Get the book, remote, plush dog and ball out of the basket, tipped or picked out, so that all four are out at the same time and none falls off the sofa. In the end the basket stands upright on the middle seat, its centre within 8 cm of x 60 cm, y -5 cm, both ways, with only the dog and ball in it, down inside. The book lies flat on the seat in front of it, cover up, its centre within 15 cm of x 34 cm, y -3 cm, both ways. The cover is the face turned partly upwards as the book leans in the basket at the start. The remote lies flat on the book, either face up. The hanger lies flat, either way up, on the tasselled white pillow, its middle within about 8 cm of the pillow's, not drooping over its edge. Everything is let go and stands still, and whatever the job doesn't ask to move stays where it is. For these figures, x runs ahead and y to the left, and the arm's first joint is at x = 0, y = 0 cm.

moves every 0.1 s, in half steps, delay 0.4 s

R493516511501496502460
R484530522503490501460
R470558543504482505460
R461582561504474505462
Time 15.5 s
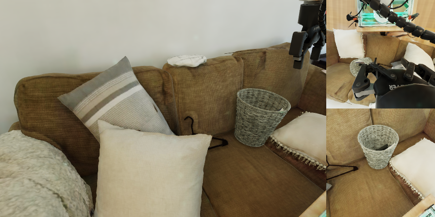C534 R606556388519598492416512447088e668475301

R453602576506466504472
R450614586506462504481
R445618590506460506491
R444618592504460507500
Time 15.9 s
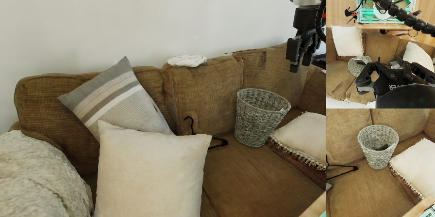C534 R602562392517598495419511442056e666474305

R444618592504460507500
R443616595506460506500
R441616597506460506500
R439614598506460506500
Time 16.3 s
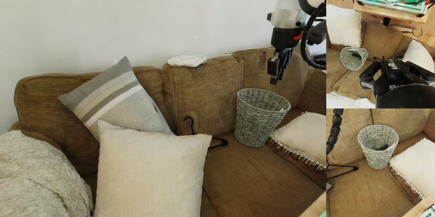C534 R594579404513599502431511429037e658471317

R436614601506460506500
R437616605506460506500
R436616607506460506500
R437618609506462506500
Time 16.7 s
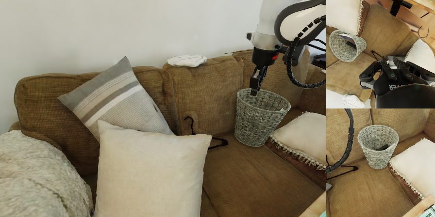C534 R586596416508599507445511417037e648472333

R437620611506462506500
R438620613507460508500
R438620613507460508500
R439618610509462508500
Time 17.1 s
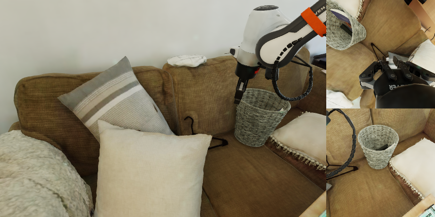C534 R577613428503599512462512408037e638478350

R441608602509464508500
R444600592506468506500
R450582579506472506500
R456566571506476506500
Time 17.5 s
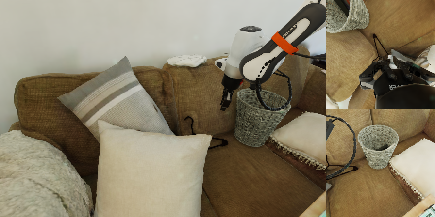C534 R569630441496599514479513403037e629488366

R464546556504482507500
R473532545504486505500
R481516532503490503500
R487504523503492503500
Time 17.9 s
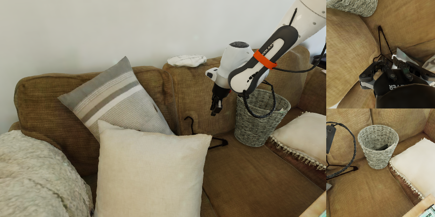C534 R563644451492598516492515402037e624500378

R490498516501494504500
R494496513
R496498512
R497498511
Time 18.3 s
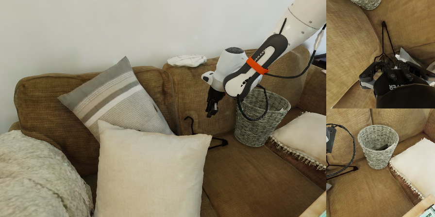C534 R560648455490598517496516401037e622506382

R497498511
R497498509
R497498509
R497498509
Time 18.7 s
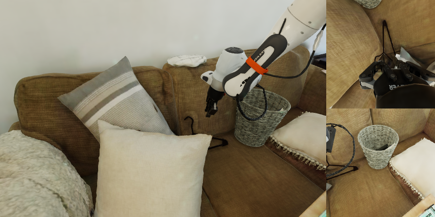C534 R560648455490598517496516401037e623506383

R497498509
R497498509
R497500509
R498500507
R497502505
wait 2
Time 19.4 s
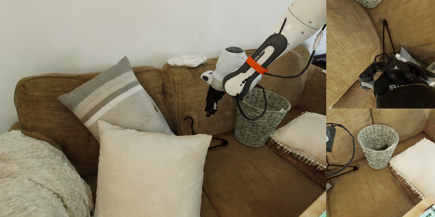C534 R560647456489598517497516401037e623506383

hold
hold
hold
R503520503
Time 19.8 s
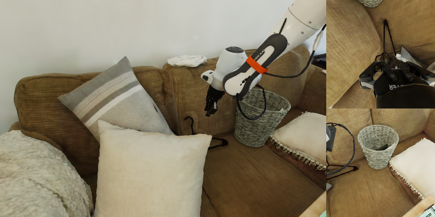C534 R559648456488598517498516401037e623508384

R509538508
R517574513502498499500
R521604520
R528628527501496497500
R530642532
R524636536
R521626537504496499500
R514604535
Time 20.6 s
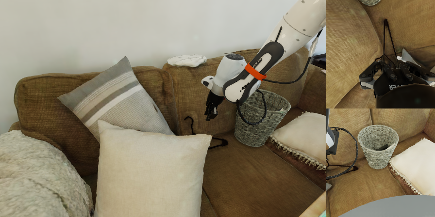C534 R562659457488598516499516401037e622515388

R509584533
R503568528
R499558528
R497554524
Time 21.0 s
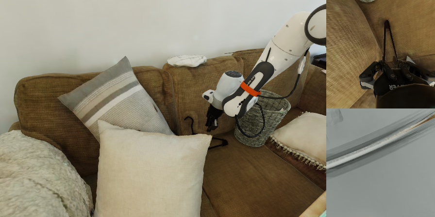C534 R566679460488598515500515401037e621529394

R497554522
R496548520
R497540518
R499526515
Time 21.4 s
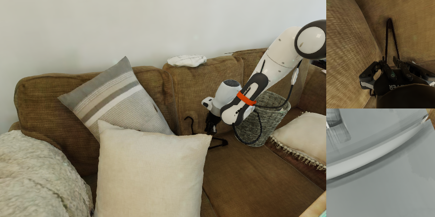C534 R566688462488598515500516401037e621539397

R499514511
R499506509
R500502506
R501500504
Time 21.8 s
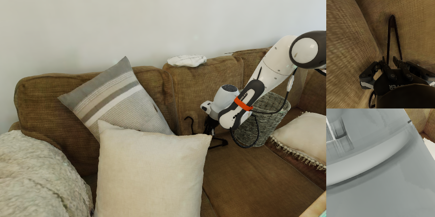C534 R566694464487598516500516401037e620545397

hold
R503500501501498496462
R503500501501498496462
R503502501501498496465
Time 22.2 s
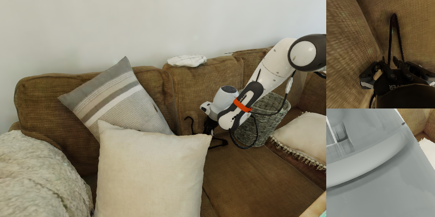C534 R565695465487598516500516401037e620547397

R502502499501498496475
R502502499501498496484
R503502501501498496490
R503502501501498496490
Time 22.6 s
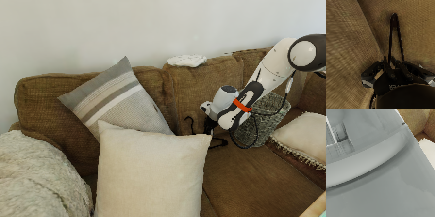C534 R565695465487598516500517401015e620547397

R503502501501498496490
hold
hold
hold
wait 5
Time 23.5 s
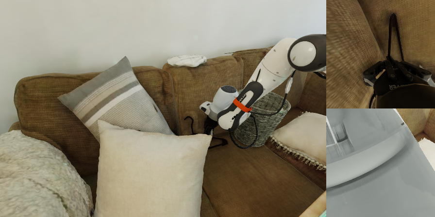C534 R565695465487598516501517401010e620547397

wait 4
R518492492503508495490
R532482483502514493490
R551474477503520491490
R570464471503526491490
R591452468503530489490
R602442465501534489490
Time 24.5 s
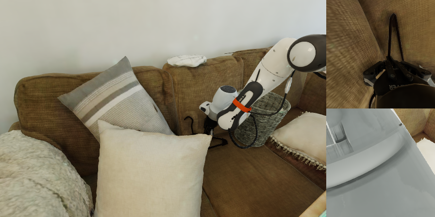C534 R565695465489598517501517402010e619546397

R606432459501538489490
R609426454501540491490
R611416441501544489490
R614410431501546489490
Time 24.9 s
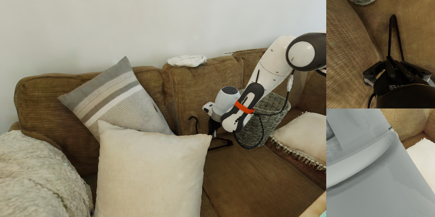C534 R575694463497598520493520402010e616541394

R615402420498550488490
R614396412499552490490
R619396406494546494490
R623396401490542495490
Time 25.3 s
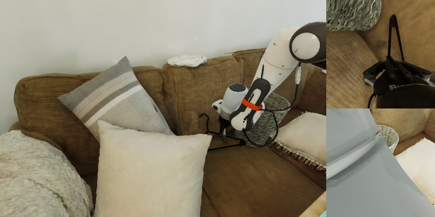C534 R590687460507598521478522405010e613531390

R628398397482532502490
R631398394477524507490
R633398393473518515490
R631398392471510520490
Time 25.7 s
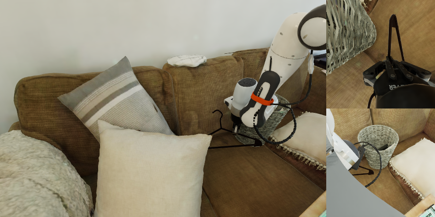C534 R606676452516597518462523411010e614518385

R628398397470506523490
R627398399471504522490
R628404408473504519490
R628410416475504519490
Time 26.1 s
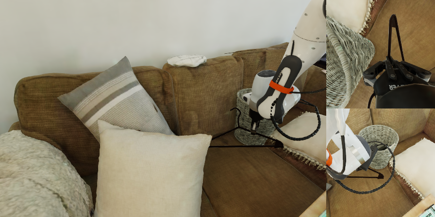C534 R625666441515599506453512413010e628505383

R630422428477504518490
R632432440478502518490
R636444458480502517490
R636456470482502514490
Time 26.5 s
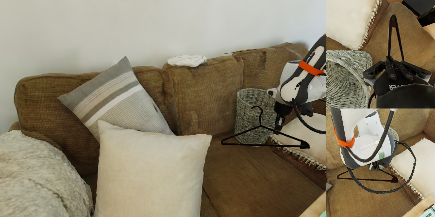C534 R646656431507599491451495413010e651493380

R634468490483504514490
R633478507485504513490
R633490522487504513490
R635502532487504513490
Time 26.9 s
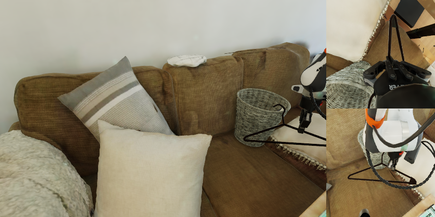C534 R669649426500598480451482415010e665488375

R635514538487504513490
R636520542487502513490
R637522546487502513490
R638522548489504512490
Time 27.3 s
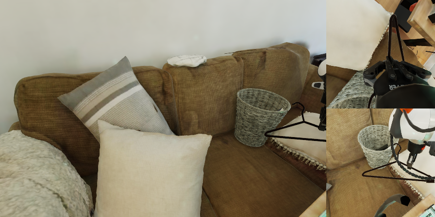C534 R691645428496596473451475416010e675490375

R638522549489504512490
R640522549489504512490
R636522550489502512490
R634522551489502512490
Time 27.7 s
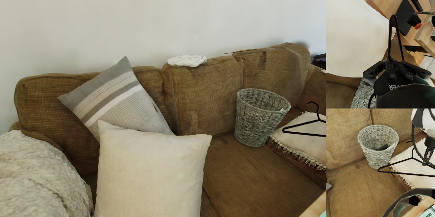C534 R713646433493594467452468418010e684498380

R619528549490502509490
R605534545492502509490
R585544540494502508490
R568552535496502508490
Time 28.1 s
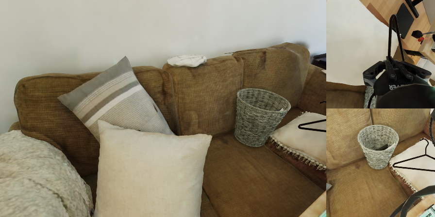C534 R735648439489592462453461421010e693511385

R554560531497502505490
R544564526
R532554521
R525544517
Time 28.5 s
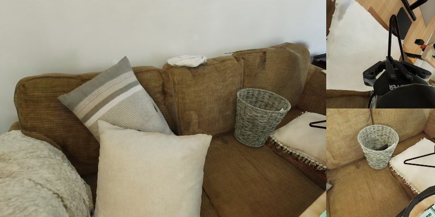C534 R749652444487590458453457423010e700526389

R517524513
R509510510
R506500506
R503496503
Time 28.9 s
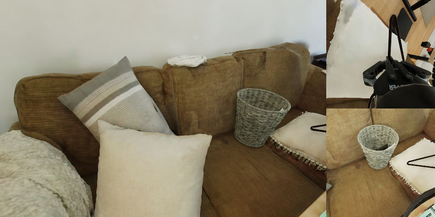C534 R754661446486589457453456423010e703538391

R502496499
R499496498
R499498498502502506530
R499498498502502506530
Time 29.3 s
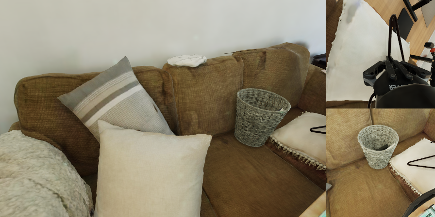C534 R756662447487590458453457423010e703542391

R499498498501502504529
R497498499501502504521
R497500499501502504512
hold
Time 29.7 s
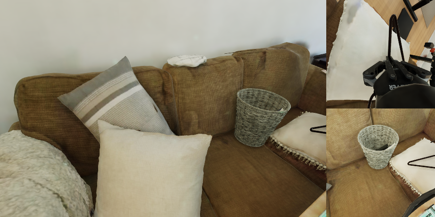C534 R756662447487590458453457423019e703542391

hold
hold
hold
hold
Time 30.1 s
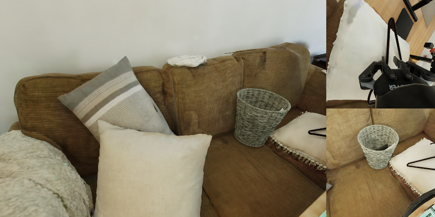C534 R756662447487590458453457423040e704542391

hold
R496500501
R496500501
R496500501
R496500501
R496500501
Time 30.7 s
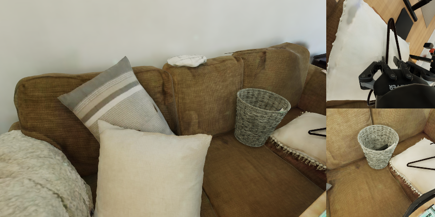C534 R756662447485589458453456423040e704543391

R496500501
R496500501
R496500501
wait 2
R501482510
R504462518
R480440536501514497540
R455426548504526492540
R416430553504546486540
R385434548503558482535
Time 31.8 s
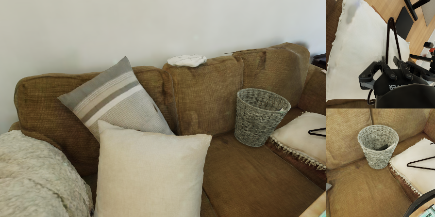C534 R756661447485589458453456423040e704542391

R364442540501566479527
R355450533501570477518
R354452525503574476509
R356452518503574476500
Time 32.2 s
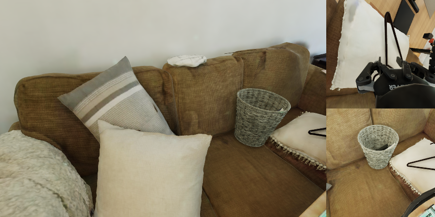C534 R748653457481591464440460431069e701537392

R359452513503576476500
R363450511503576476500
R365450511502576474500
R368450509504576473500
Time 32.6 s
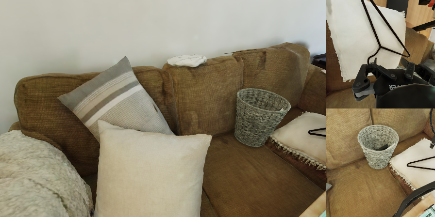C534 R727648467478594473417468455088e692524393

R371450511504576473500
R373452510504576473500
R375452511505576475500
R378452513505576475500
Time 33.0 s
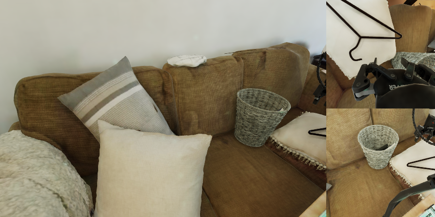C534 R706642474479596483403477487088e681513392

R381454516505574475500
R385454516505574475500
R397458515505568477500
R409462513506562479500
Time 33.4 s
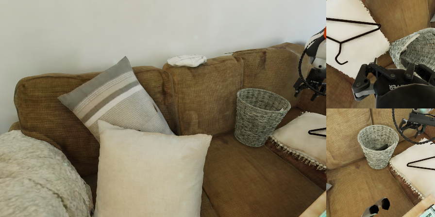C534 R685637480485598491403487522088e668505390

R433468507506552481500
R451474504505544484500
R474478498504534486500
R488482496504526488500
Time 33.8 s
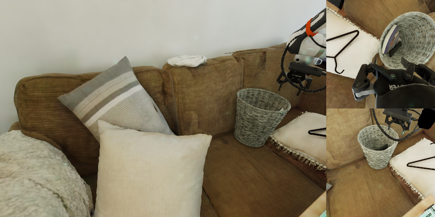C534 R666632485492600496415496552088e656502389

R502484493503516491500
R510486491503510491500
R513488487501506491500
R511488488502506493500
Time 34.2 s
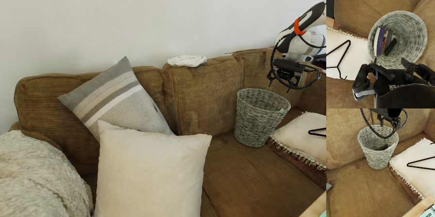C534 R657630488496600498425498566088e649501388

R509488489502504493500
R509488489502504493500
R509488489502504493500
R509488489502504493500
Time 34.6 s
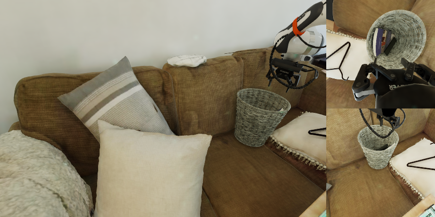C534 R657629488497600499427499568088e648501388

R509488489502504493500
R509488489502504493500
R506490487503504495500
R502492487
R501496489
R502498493
R503500495
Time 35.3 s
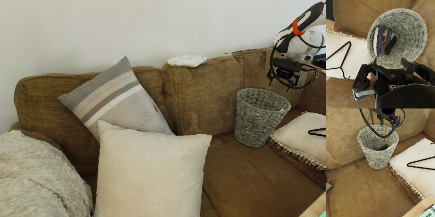C534 R658629488499600500428500569088e648500387

hold
hold
hold
hold
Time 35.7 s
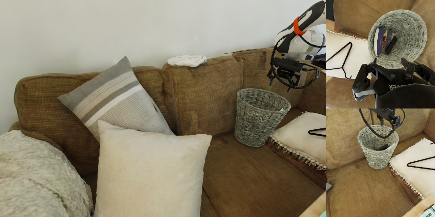C534 R658628487500600500428500570088e648499386

hold
R499516490493500498500
R496532482486502496500
R493560466475504494500
R493584458465506490500
R494598462463506489500
